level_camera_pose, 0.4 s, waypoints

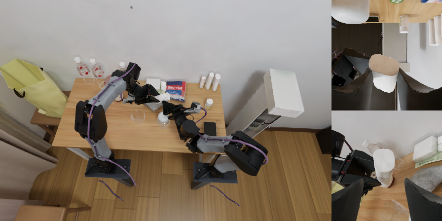R 24 771 452, -26 -10 96, 56 79 24, 61. L -32 790 492, 66 75 -4, 8 -1 100, 33. Camera 977, 1 88 47, 100 -1 0
R506693363474490596556579524061 L492698373566575496508499600033

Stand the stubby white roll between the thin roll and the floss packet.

R503692372474490596556580524070 L492697373566575496508499600000
